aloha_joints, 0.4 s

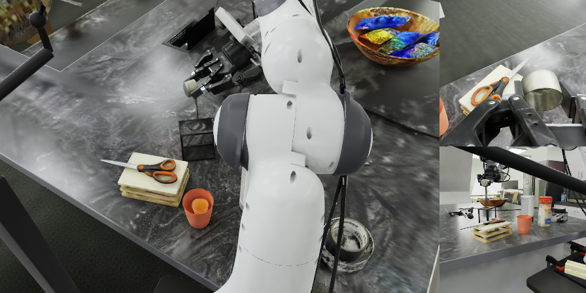R joints 13 25 0 -84 51 72 56, 480 334 245, -64 62 -46, 70 71 0, 42. Camera -195 -1 856, 63 24 -74, 37 -93 1
[0.223, 0.430, -0.004, -1.468, 0.897, 1.262, 0.977, 0.48]

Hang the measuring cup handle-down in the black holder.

[0.231, 0.450, 0.004, -1.537, 0.884, 1.330, 0.916, 0.02]
